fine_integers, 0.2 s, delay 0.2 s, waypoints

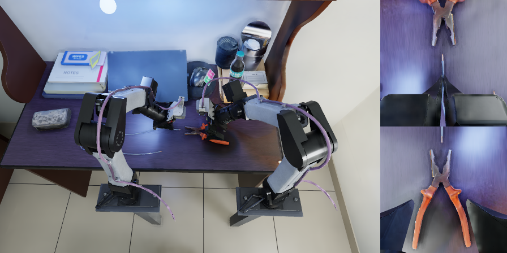R 266 -30 45, 1 73 -68, 100 -2 0, 86. L 274 117 30, -4 -68 -73, -100 5 1, 1. Camera -162 29 858, 47 1 -88, 3 -100 0
26648,-2980,4497,-17506,-17230,-7629,8644,27375,11670,2960,17394,-18108,6677,102

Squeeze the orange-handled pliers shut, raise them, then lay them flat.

26624,-2943,3925,-17409,-17220,-7639,8700,27201,10711,2941,17366,-18081,6665,0
